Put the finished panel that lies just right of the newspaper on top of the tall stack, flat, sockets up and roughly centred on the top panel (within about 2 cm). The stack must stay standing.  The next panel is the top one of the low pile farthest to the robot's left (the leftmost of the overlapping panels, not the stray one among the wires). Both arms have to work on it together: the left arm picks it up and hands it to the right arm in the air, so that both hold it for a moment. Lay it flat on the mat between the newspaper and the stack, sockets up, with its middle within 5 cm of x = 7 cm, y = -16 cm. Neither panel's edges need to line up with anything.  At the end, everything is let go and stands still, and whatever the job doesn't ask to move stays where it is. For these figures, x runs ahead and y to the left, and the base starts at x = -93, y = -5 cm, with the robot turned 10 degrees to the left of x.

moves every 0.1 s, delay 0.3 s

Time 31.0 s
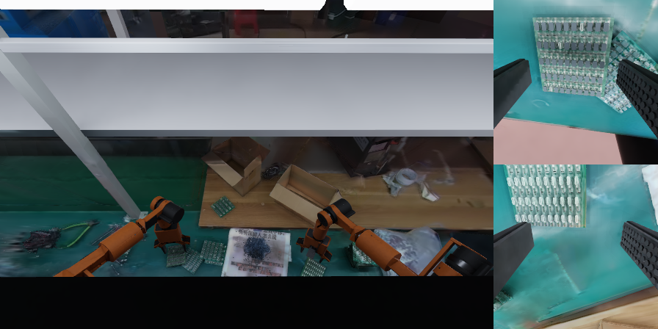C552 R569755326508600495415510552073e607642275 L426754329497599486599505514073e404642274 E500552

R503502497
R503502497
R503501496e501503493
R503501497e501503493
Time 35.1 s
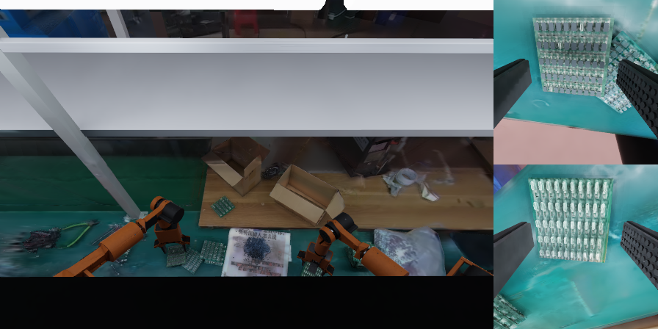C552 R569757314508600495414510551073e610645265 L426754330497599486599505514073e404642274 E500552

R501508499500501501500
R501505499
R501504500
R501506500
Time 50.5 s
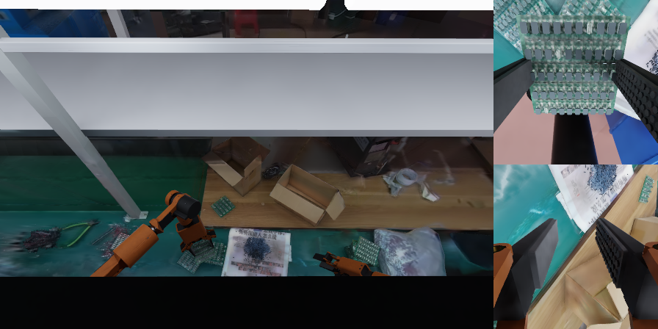C552 R566725314452575545441434547035e648631219 L459738326515598485591492542069e415644268 E500552

R486500498503501503500 L513499499499497500490
R486500498503501504500 L513499500
R486500497503501504500 L514499499499498500490
R488501498503501503500 L512499499499497500490
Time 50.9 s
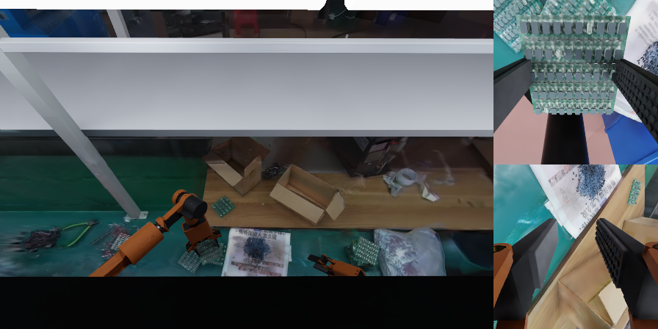C552 R560724313449570549445429544035e647632218 L464737325515598484589493545069e417643270 E500552

R488501499503500503500 L513500499e498497508
R486500498503501504500 L513500499499498501490e497497510
R486500499503501504500 L512499500499498501490
R486501499503501504500 L514499500500498500490
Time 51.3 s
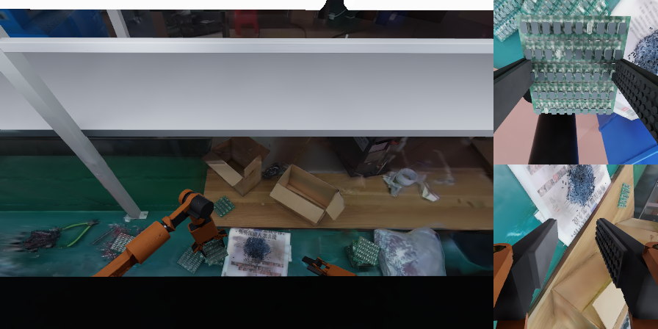C552 R554725311446565553450424542035e647632219 L470736325516597484587493548069e420642272 E500552

R487500500503501504500 L514499499499497500490
R486500500503500503500 L513499499e501496509
R488500500504500503500 L512499500499498500490e498496510
R488500500503501503500 L511499499499498500490
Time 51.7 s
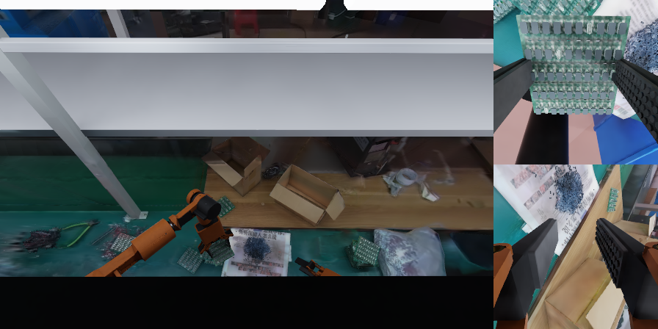C552 R548725310442559556455419539035e648633226 L476736324516597483586495552069e421641274 E500552

R486501498503500503500e490507498 L513499499500498500490
R485500500503501504500e489508497 L514499499500497500490
R486501499504500502500 L514499499499497500490e502495510
R486501499504501504500 L514499499e501494513
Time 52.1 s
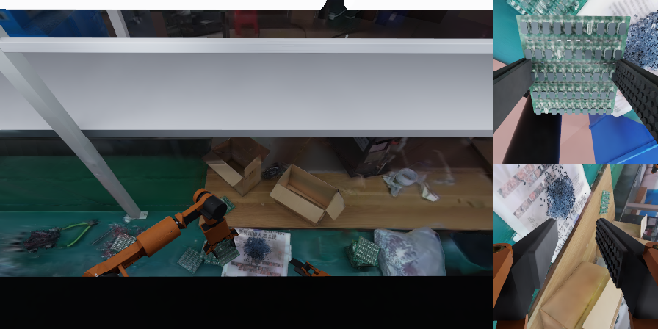C552 R543725310440554560460416536035e648634233 L481736324516597482584496555069e423640277 E500552

R485501499504501504500 L513499500499498500490
R487500500503500503500 L512499499
R487500500503500503500 L512499500499498500490
R486501499503500503500 L513500500499497501490e504494511
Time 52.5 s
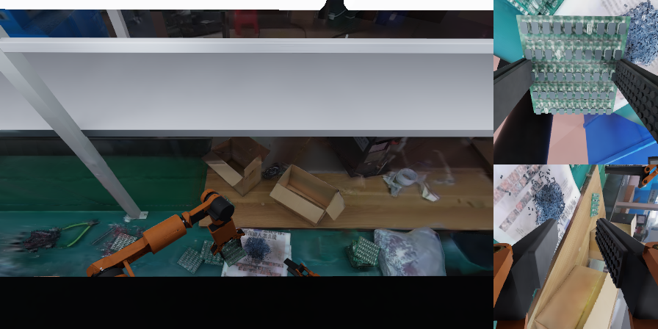C552 R537725310439547563466412532035e643637232 L487735323517597482582497558069e425638280 E500552

R485500499503501504500 L514499499e502493512
R487501500503501503500e484508492 L513498499500498500490
R488501500503500503500e484507491 L511499500
R489500499503500502500 L511499500499499500490
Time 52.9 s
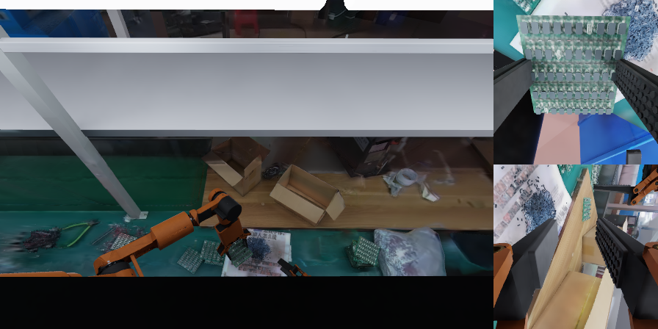C552 R531725310437541566470409528035e638640232 L493735323517597481579498561069e429636283 E500552

R490500499502500502500 L510499500499498500490e503494509
R491501500502501503500 L509499500e501495508
R494501500e489504492 L505500500
R494500499501500501500e490503490 L505500499499499500490
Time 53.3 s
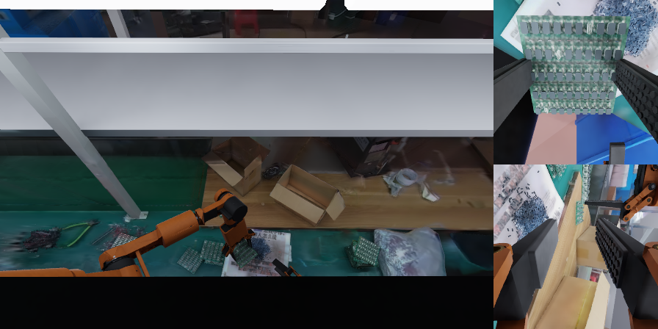C552 R527725310436536568475407525035e632643229 L498734323517597480578499563069e431634285 E500552

R495500500 L506500500
R494501499501500501500 L505500500500498500490
R495501500502500502500 L505499500
R495500500e489503491 L505500499
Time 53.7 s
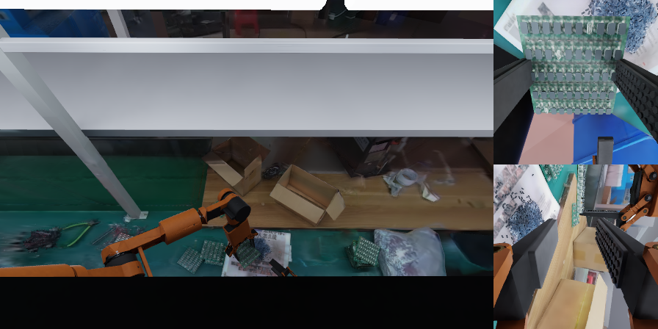C552 R524725310435533569477405523035e628644228 L500734322517596480577499564069e432632287 E500552

R496500499501500501500e489502487 L504500500
R497501499 L504500500499499500490e501496506
R496501500501501501500 L504500500e501496506
R496500500 L504500501
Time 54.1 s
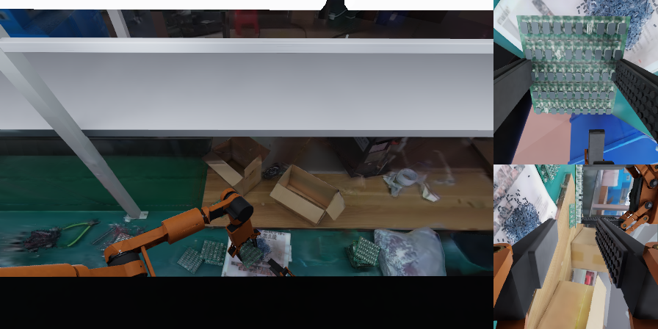C552 R522725310435530570479404521035e625645226 L502734322518596480576499565069e434631287 E500552

R496500500 L504500500
R496501500501500501500e491502493 L504500500500499500490
R496500500e489502492 L504500500
R496500499501500501500 L504500500
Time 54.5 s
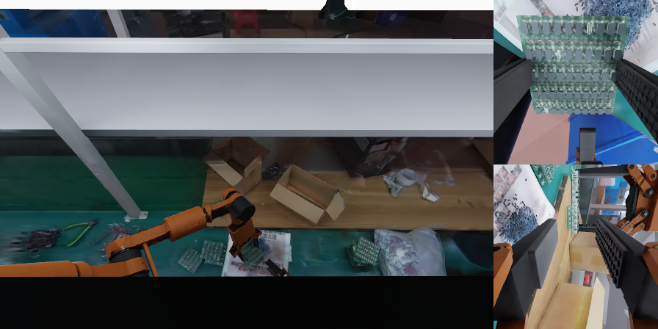C552 R521725310435528571481404521035e622646224 L504734322518596480575500566069e435630289 E500552

R497501499 L504499500500499500490
R496501500 L504499500
R498500500501500500500
hold
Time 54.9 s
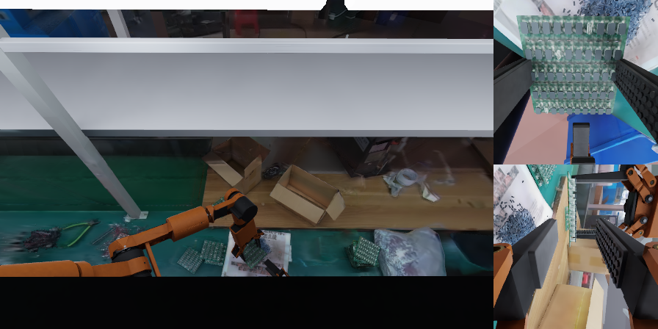C552 R519725310435526571482404520035e619646222 L506734322519596480574500567069e437630289 E500552

Re496501496
Re496501496
hold
hold
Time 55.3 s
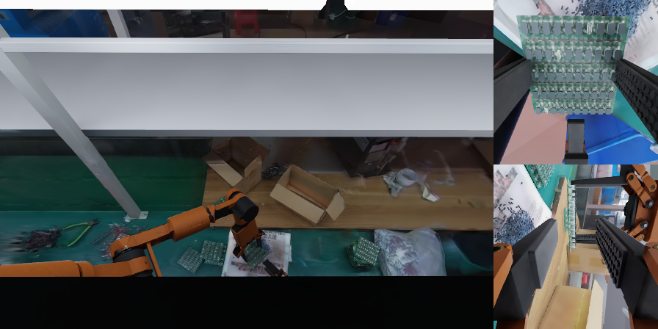C552 R518725310435526571483403519035e617647222 L507734322519596480574500567069e437629289 E500552

hold
hold
R496501504
R494502507
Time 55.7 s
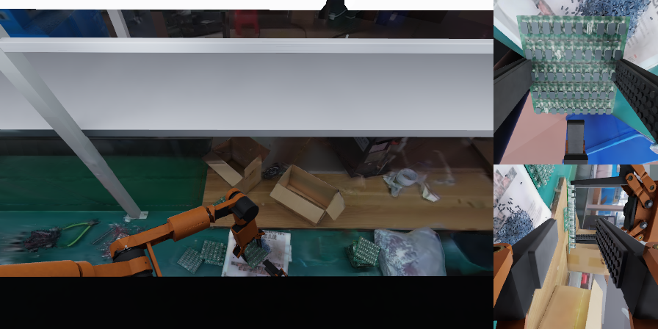C552 R518725310435526571483403519035e617647222 L507734322519596480574500567069e437629289 E500552

R494502507
R494501507
R494501506499501500500
R497501504e494501497
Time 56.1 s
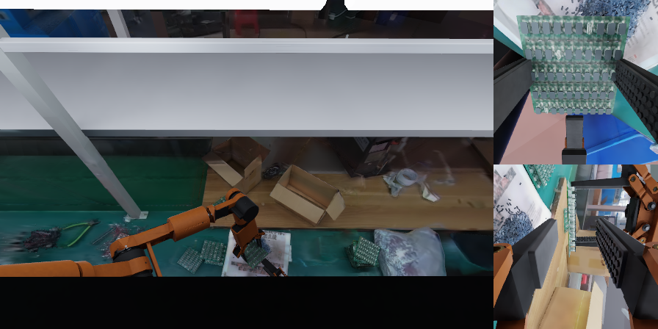C552 R517726311435526571483403519035e615647222 L507734322519596480574500567069e437629289 E500552

R497501503
R497502504
R496502504
R497502504
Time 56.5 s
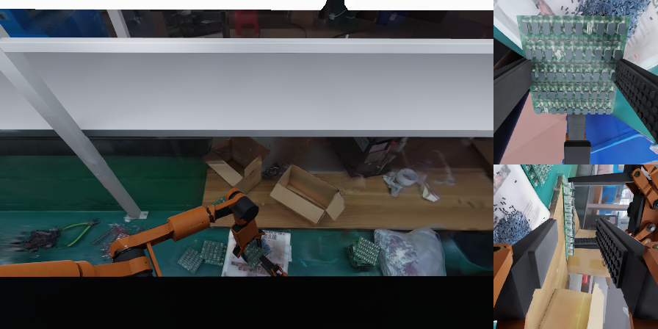C552 R515726314435526572483403520035e613648224 L507734322519596480574500567069e437629289 E500552

R497501503
R497501503
R497502504
R498502504
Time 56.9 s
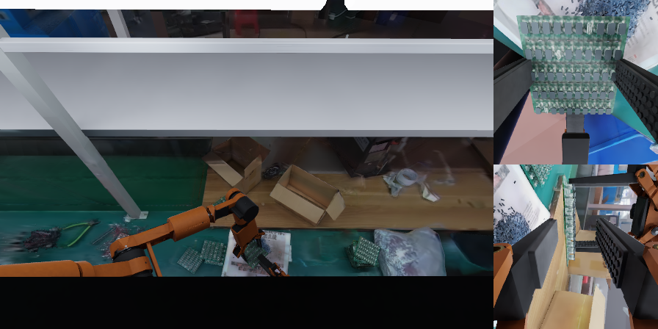C552 R514727315435526572483404520035e611648224 L507734322519596480574500567069e437629289 E500552

R498501502
R498501502500500499487
R497502503500500499487
R497501503500500500491
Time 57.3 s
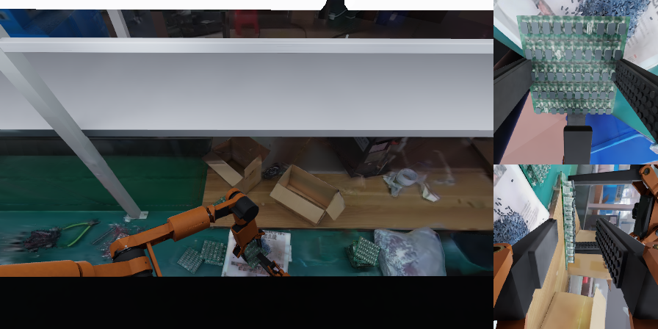C552 R513727317436526572483404520035e610649226 L507734322519596480574500567069e437629289 E500552

R497501503
R497501504
R497501503
R499501501500500500480
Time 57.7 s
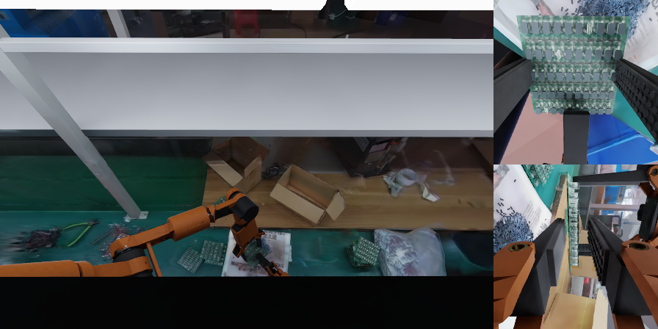C552 R512728317436528572482404521020e609649226 L506734322519596480574500567069e437629289 E500552

R500500500500500500480
R500499500500500500489
R499499500500500500490
R499499500500500501490
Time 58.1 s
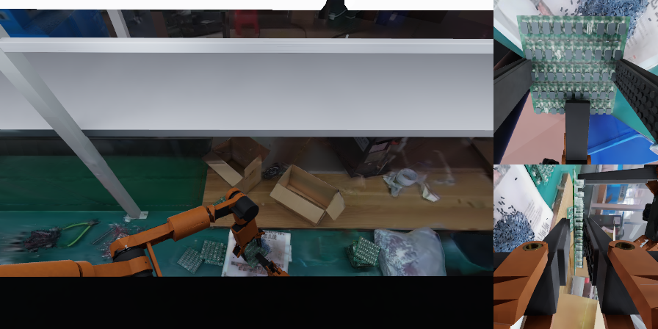C552 R512730318436528572481404521012e608649227 L507733322519596480574500567069e437629289 E500552

hold
Re497500496
Re497500496
hold
